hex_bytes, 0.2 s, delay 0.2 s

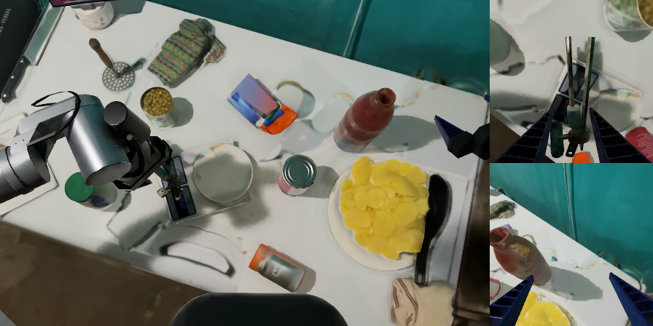R 398 658 256, -31 59 75, 92 1 38, 103. L -187 806 170, 8 99 7, 72 -11 69, 52. Camera 910, 0 97 23, 100 0 0

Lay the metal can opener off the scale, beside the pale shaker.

8008008008008008000008BB7DA82E812814866E6B
